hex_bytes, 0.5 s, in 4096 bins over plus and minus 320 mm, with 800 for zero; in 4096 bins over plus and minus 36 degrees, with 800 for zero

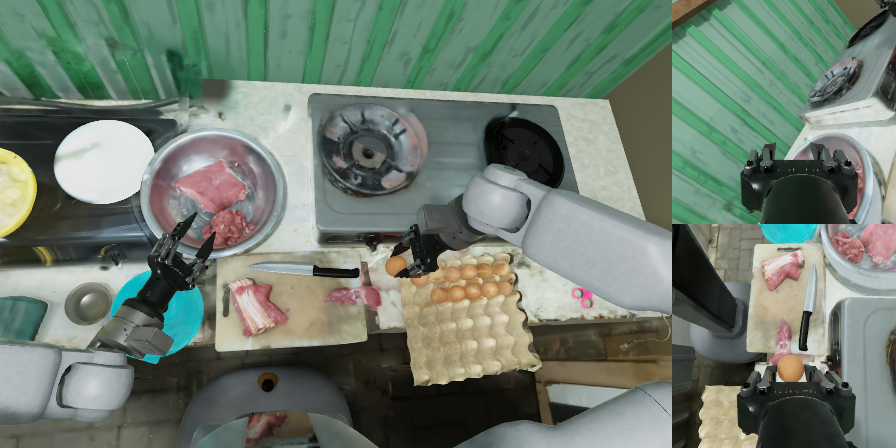R 255 824 212, -25 96 -11, -12 8 99, 40. L -120 776 260, 40 19 90, 57 72 -41, 53. Camera 1137, 15 93 33, 99 -16 0

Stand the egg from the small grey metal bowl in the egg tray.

59073092873C5357AAB3F8018087FD7F48007FE787
